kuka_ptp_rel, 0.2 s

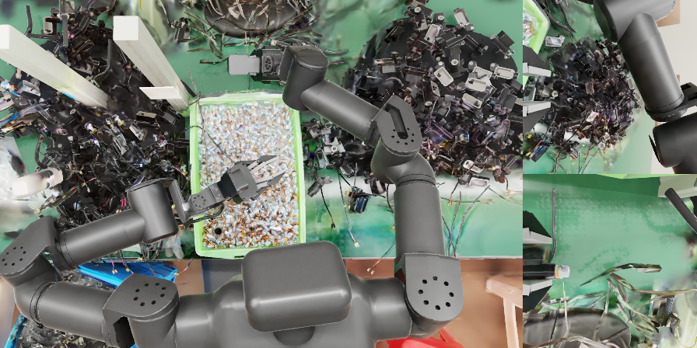R joints -67 -10 87 -58 -19 35 33, 580 19 70, 29 34 -89, 96 -8 28, 39. L joints -37 69 -73 -145 51 16 7, 279 -6 258, 35 -86 -37, -93 -37 0, 28. Camera 190 36 1321, 7 -1 -100, -8 -100 0

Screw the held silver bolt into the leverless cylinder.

R: PTP_REL {A1 0.02, A2 -0.06, A3 0.18, A4 -0.04, A5 0.13, A6 0.05, A7 0.05}
R: GRIP(0.0)
L: PTP_REL {A1 1.30, A2 -0.26, A3 1.83, A4 -0.10, A5 0.07, A6 0.88, A7 -0.32}
L: GRIP(27.8)
